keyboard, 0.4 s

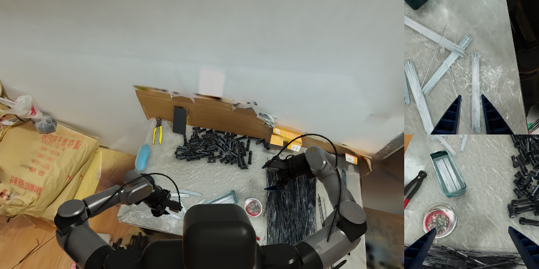R 311 1141 417, -59 81 0, 0 0 100, 98. L -135 1252 296, 39 91 -14, -34 0 -94, 25. Camera 1313, 1 87 49, 100 -2 0

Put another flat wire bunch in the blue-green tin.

L> a9 s2 e2
